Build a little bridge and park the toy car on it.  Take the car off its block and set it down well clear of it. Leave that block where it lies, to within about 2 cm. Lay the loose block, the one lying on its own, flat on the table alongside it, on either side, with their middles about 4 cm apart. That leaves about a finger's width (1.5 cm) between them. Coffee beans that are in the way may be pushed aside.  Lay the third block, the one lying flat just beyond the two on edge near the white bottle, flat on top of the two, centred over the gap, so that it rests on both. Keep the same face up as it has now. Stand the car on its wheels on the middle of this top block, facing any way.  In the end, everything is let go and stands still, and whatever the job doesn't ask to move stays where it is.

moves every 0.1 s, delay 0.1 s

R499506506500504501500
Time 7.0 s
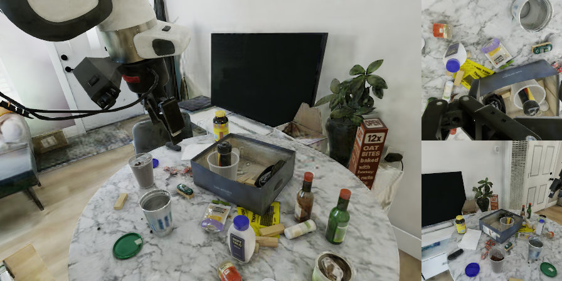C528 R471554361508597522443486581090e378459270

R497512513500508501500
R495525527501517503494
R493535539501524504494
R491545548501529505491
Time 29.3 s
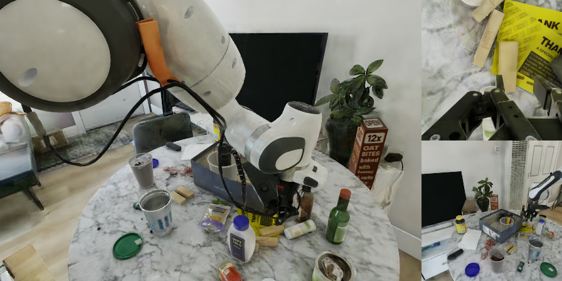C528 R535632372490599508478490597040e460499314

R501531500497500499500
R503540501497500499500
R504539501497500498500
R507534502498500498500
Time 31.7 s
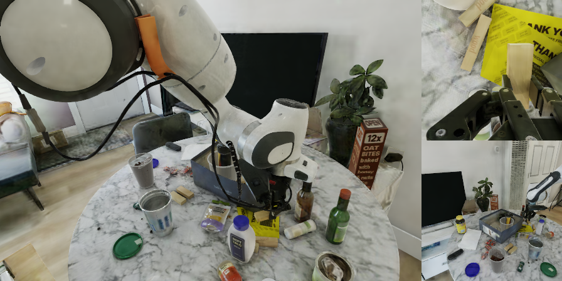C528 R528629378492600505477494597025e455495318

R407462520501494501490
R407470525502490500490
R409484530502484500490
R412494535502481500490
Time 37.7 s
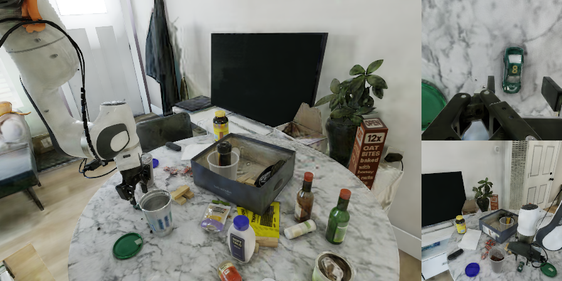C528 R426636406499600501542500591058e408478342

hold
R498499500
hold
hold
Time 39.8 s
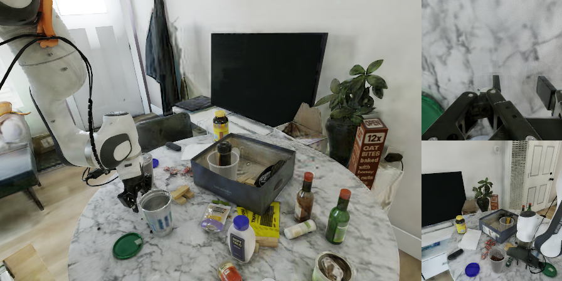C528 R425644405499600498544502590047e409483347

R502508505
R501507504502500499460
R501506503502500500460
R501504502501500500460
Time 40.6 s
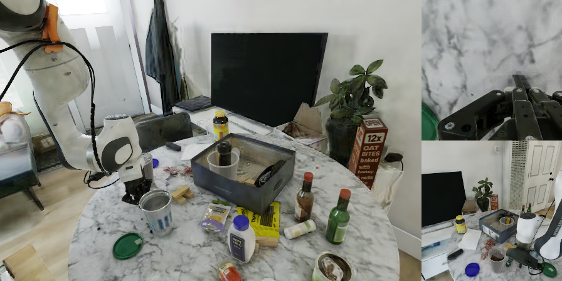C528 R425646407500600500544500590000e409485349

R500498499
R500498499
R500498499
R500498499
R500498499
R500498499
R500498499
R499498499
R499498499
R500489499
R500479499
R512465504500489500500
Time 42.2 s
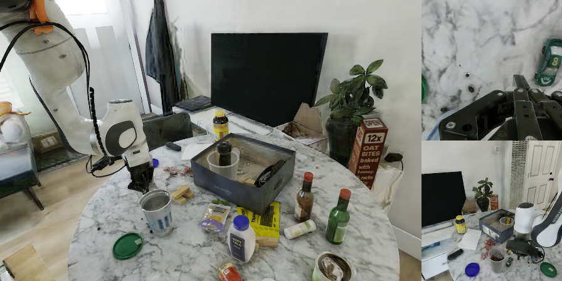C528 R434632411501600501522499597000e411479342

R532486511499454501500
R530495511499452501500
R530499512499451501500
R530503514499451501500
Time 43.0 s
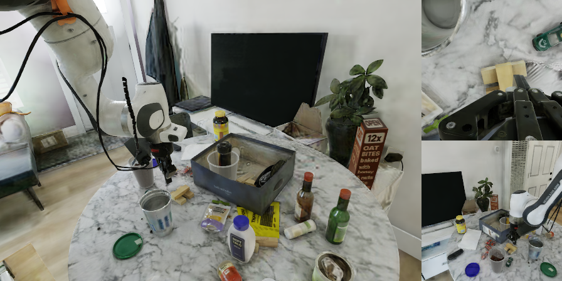C528 R453626415501600500440500580000e423479337

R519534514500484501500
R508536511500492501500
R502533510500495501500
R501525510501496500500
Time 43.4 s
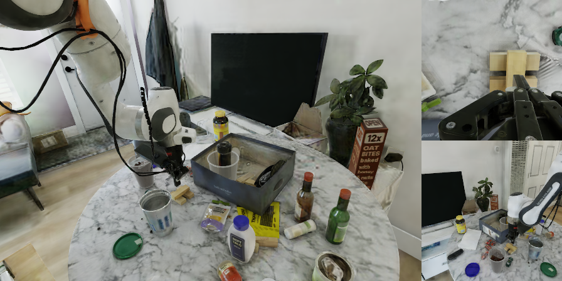C528 R458633416499600499428500569000e428485339

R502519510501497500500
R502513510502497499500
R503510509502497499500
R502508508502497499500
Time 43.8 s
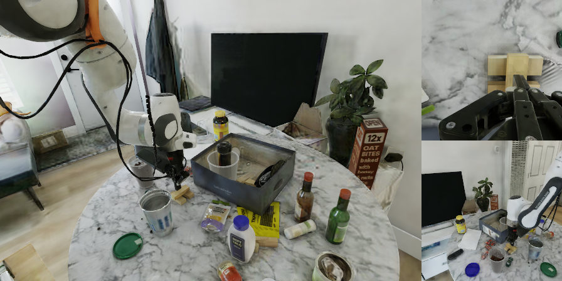C528 R458636417499600499428500569000e430488341

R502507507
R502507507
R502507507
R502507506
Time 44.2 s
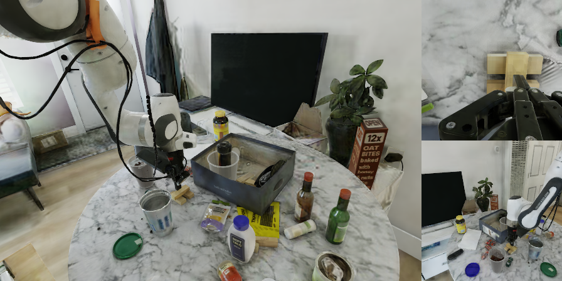C528 R458636418500600500427500568000e430488341

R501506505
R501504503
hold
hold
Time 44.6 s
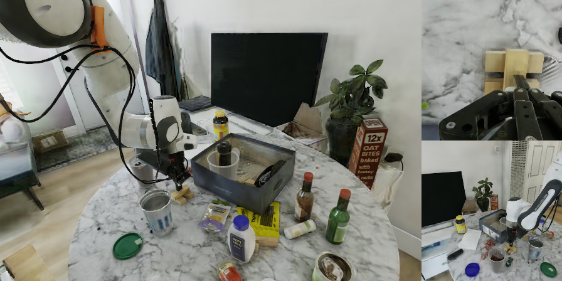C528 R459638419500600500426500567000e431490342

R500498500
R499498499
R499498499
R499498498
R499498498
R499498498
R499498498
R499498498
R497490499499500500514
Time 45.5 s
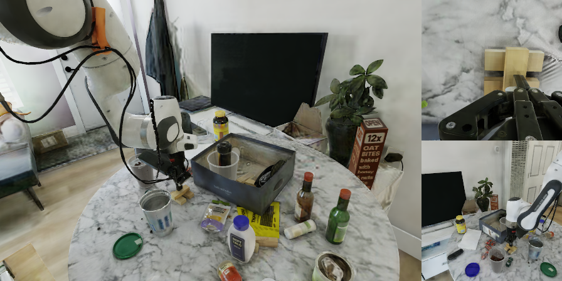C528 R459638419500600501426500567000e431490342

R496482499499500500510
R489479499499513503516
R482480498498527506507
R474485496497540509517
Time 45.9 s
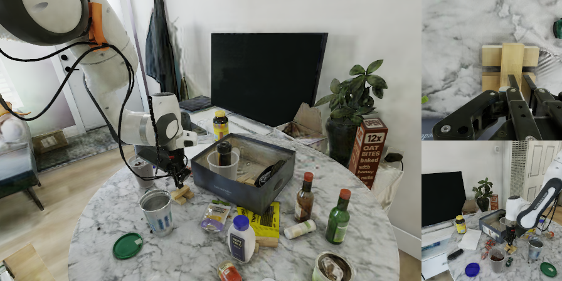C528 R458634421499600501432498573020e430488342

R470491496497547510510
R467495496496550511517
R468497496496552511510
R470498495496552511517
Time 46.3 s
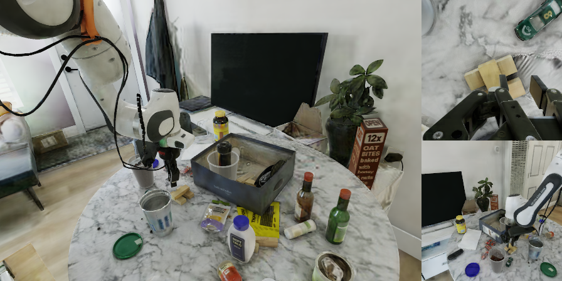C528 R450633422490599503473495596040e427486342

R471498495496553511510
R471500495497548510513
R470502496497543508506
R472505496498534506506
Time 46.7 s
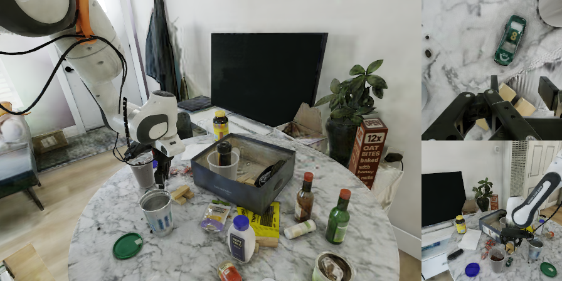C528 R442634423482598506520497598056e425486342

R473506496498528505500
R481504496499519503500
R489501496499512502500
R495499496500508501500
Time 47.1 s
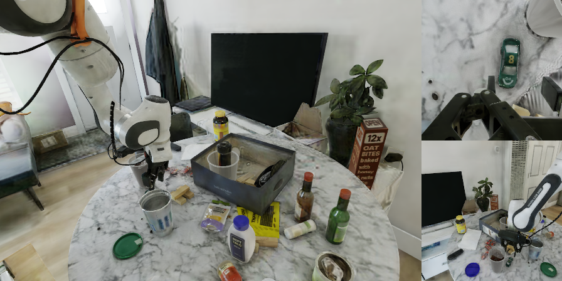C528 R436636422480598509538499592057e423486343

R497498496500506501500
R498498496500505501500
R497498496500505501500
R498498497500504501500
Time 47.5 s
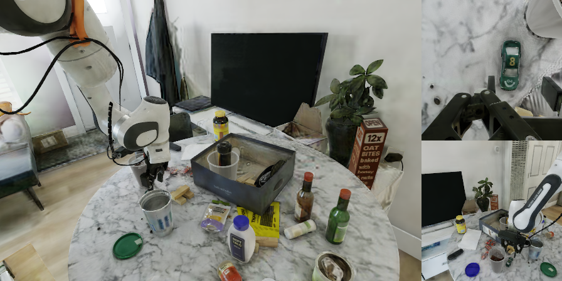C528 R436636422480598510541500591057e423485343

R498498498
R499498499
hold
hold
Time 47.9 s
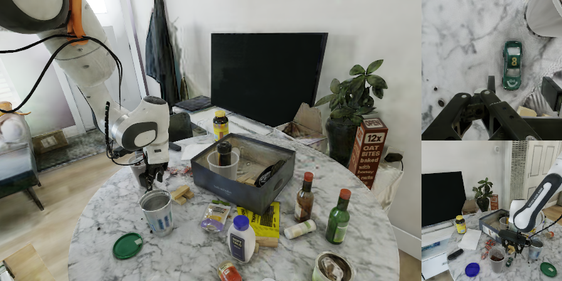C528 R435635422480597510543500590057e422485343

hold
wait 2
R498509501500500500495
R496517502500500500495
R495526503500500500490
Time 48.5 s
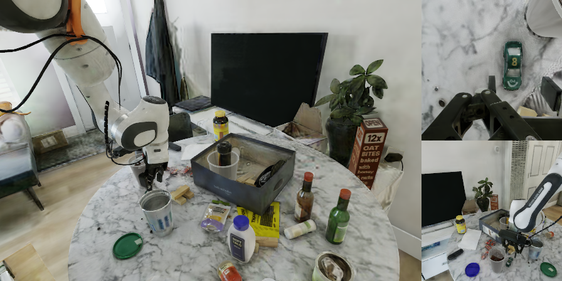C528 R435635421480597510543500590052e422485343

R494533505500500500494
R495532506500500500495
R497529507
R500520509
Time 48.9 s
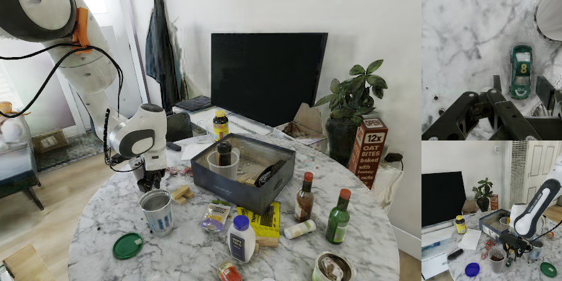C528 R432642420480598509543500590046e423488346

R503513510
R504508510
R504506510
R503506507
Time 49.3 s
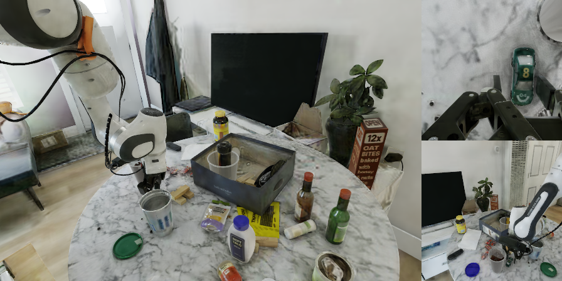C528 R433644422480598510543499590046e424491347

R502506504
R501505501499500501460
R500502499499500501460
R500500498499500500460
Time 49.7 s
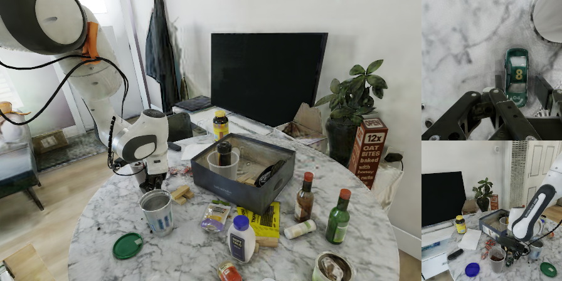C528 R433646423480597510544499590032e424492348

R500498498499499500468
R499498498499499500474
R499498498499499500474
R499498498500499500474
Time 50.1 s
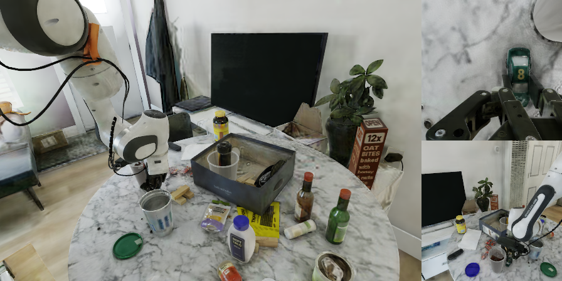C528 R433646423480597510544500590026e424493349

R499498498
R500498498
R500498498
R500498498
R500498498
R500498498
R500498498
R500498498
R500498498
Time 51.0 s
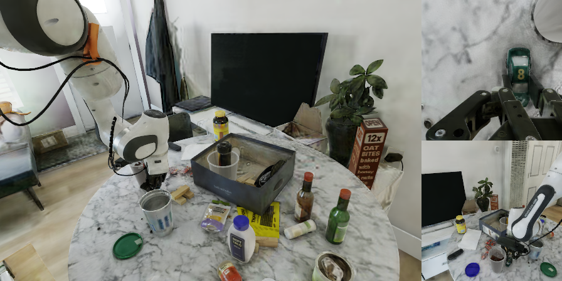C528 R433646423480597510543500590026e424492349

R500498498
R500499498
R500499499
hold
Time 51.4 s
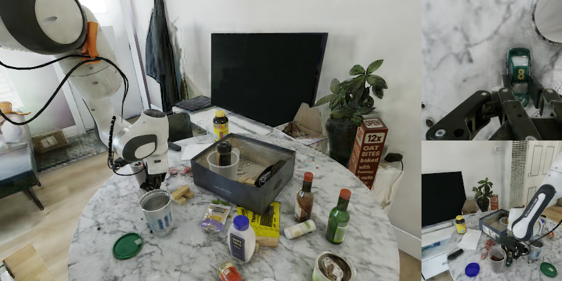C528 R433646423480597510543500590026e424492348

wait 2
R502491500
R504482499
R510470495500491500490
R516461492500481500490
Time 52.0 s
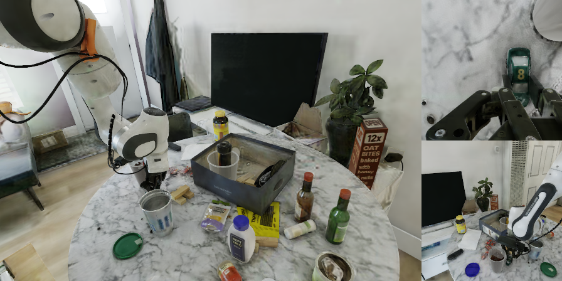C528 R434642423480597510541499591026e424490346

R525464491499468500490
R531470491499459500490
R533480495500453500490
R533489501500450500490
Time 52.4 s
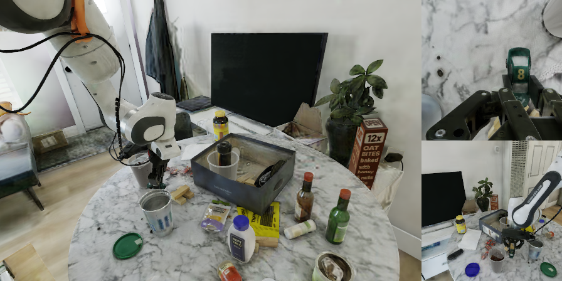C528 R442631418477597501505500600026e425485341

R532495505500449500490
R531499509500449500490
R531505512500448500490
R533510513500448501490
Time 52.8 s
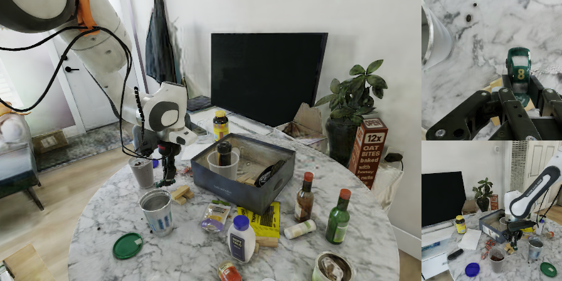C528 R450627416480598491460500592026e428485340

R529520513500462501490
R526529513500477501490
R518531512500489500490
R511530511500494500490
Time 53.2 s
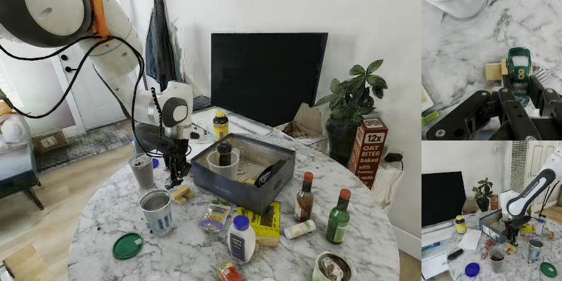C528 R457630417484597484430500571026e431490342

R507525511500497500490
R506520512
R507514513
R507511512
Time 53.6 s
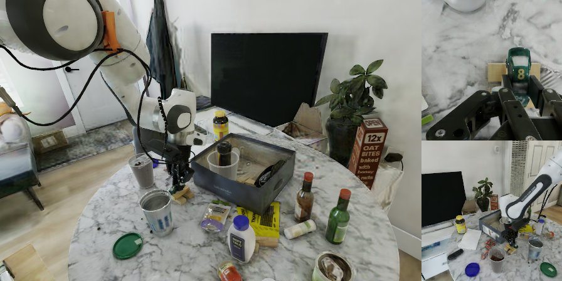C528 R458635417482597483428499569026e433494344

R507509512
R506509511
R506509510
R505509510
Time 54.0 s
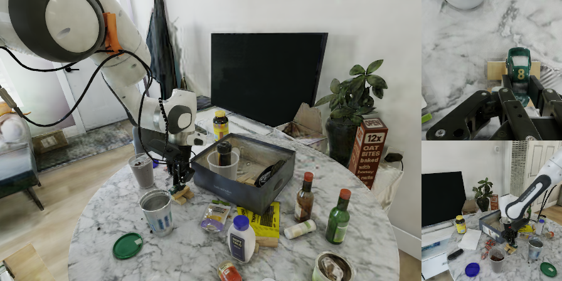C528 R458635417483597483428499569026e434494344

R504509509
R502507507
R501504505
R500501503
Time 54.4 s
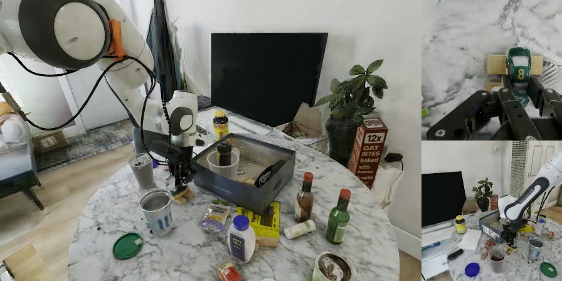C528 R459638419484597483427500568026e434497345

hold
R500498500
R499498499
R499498498
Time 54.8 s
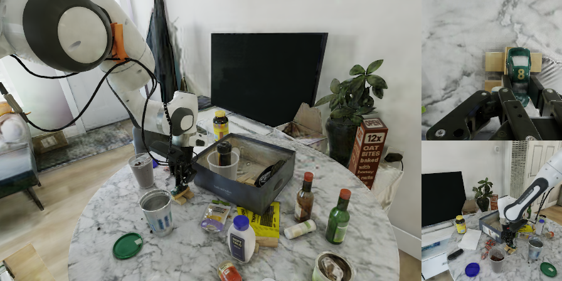C528 R460638420484597483427499568026e435498346

R499498498
R499498498
R499498498
R500498498
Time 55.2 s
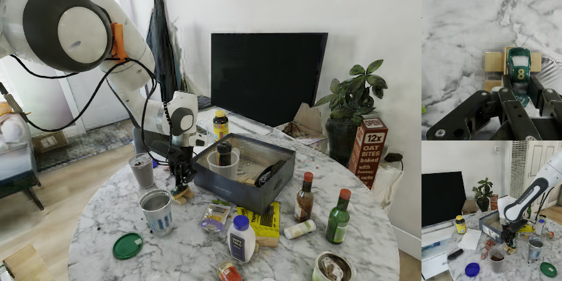C528 R459638420484597483427500569026e435497346

R500498498
R500499498
R500499497
R500499497500500499528
R500499497500500499528
R500490497500500499528
R500482498500500500519
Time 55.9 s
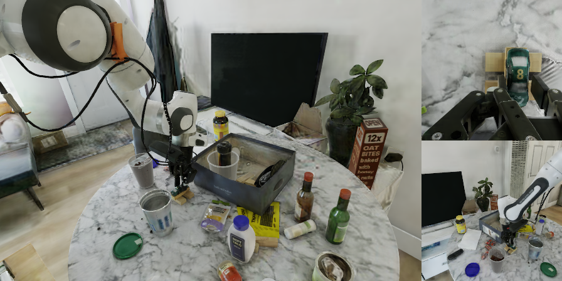C528 R459637420484597483427500569040e434497345

R500468498500500500529
R500457498500500500520
R498458496499500501534
R496463495499500502524
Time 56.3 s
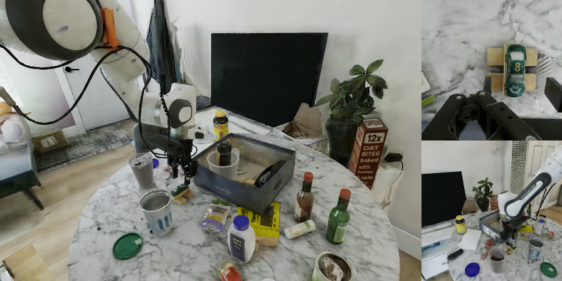C528 R461630420486598485427501568070e433493343

R494477494499501503515
R493490495499501503505
R492498496499501504500
R492502497499501504500
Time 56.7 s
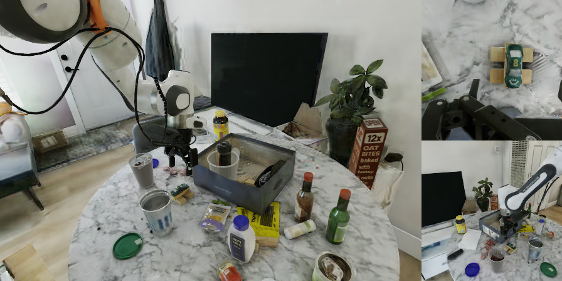C528 R461622420488598484426502568089e431488340

R493502498499501504500
R494501499499501504500
R495500500500501503500
R497500501
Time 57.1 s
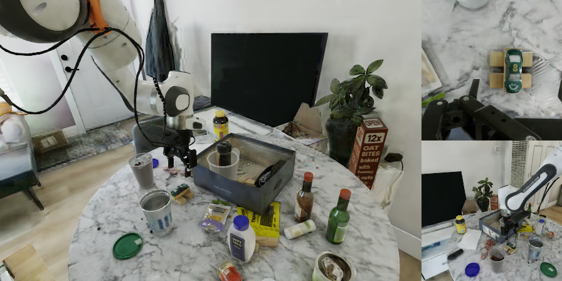C528 R460622419486598484427501569089e431487340

R499500502
hold
hold
hold
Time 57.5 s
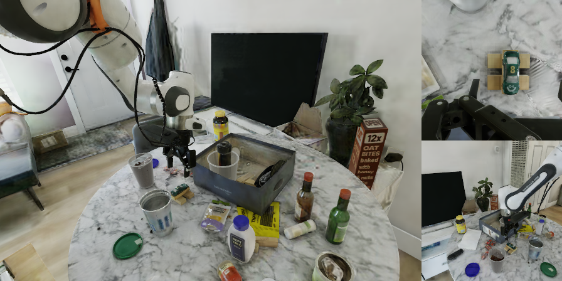C528 R459622419485598484428500569089e431487340

hold
hold
hold
hold
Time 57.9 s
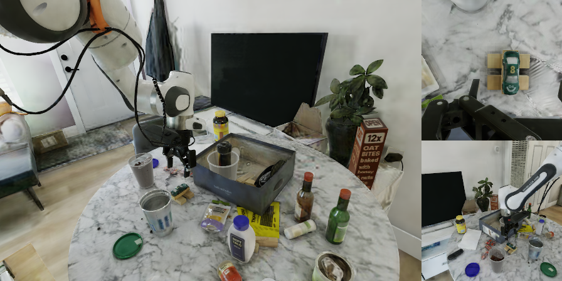C528 R459622419485598484427500568089e431487340

hold
hold
hold
hold
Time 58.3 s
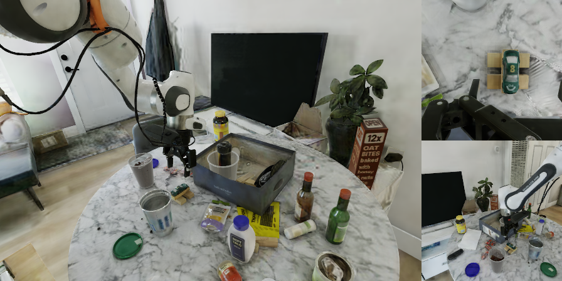C528 R460622419485598484427500568089e431487340

hold
hold
hold
hold
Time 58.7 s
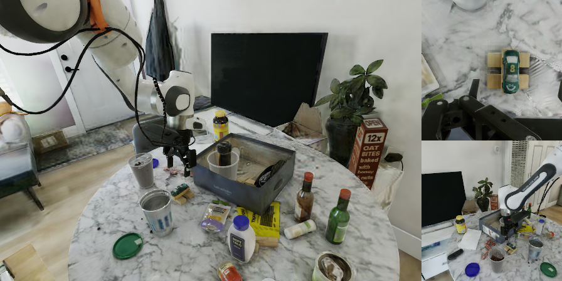C528 R460622419485598484427500568089e431487340

done
